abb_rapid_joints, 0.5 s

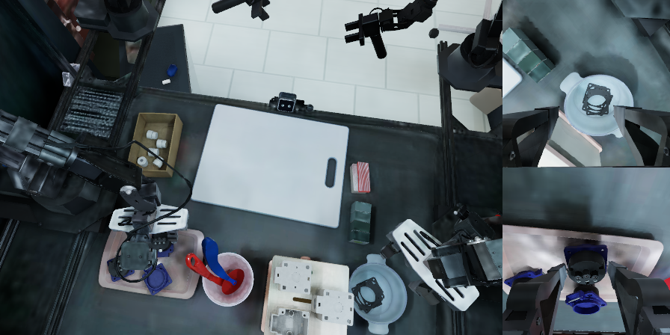R joints -4 -9 56 -31 40 101, 86 -239 35, 33 7 -94, -15 99 2, 42. L joints 20 -22 42 1 69 152, 79 250 134, 0 0 -100, 68 73 0, 60. Camera 153 -24 769, -34 -5 -94, -15 99 0
T_ROB_R: MoveAbsJ [-4.1,-9.3,56.2,-31.1,40.3,101.5], vmax, fine, tool0;
T_ROB_R: g_MoveTo 41.8;
T_ROB_L: MoveAbsJ [20.3,-22.2,42.3,1.2,69.3,151.6], vmax, fine, tool0;
T_ROB_L: g_MoveTo 59.6;

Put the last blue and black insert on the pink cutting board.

T_ROB_R: MoveAbsJ [-4.3,-8.2,56.2,-31.4,40.5,101.7], vmax, fine, tool0;
T_ROB_R: g_MoveTo 23.7;
T_ROB_L: g_MoveTo 61.4;
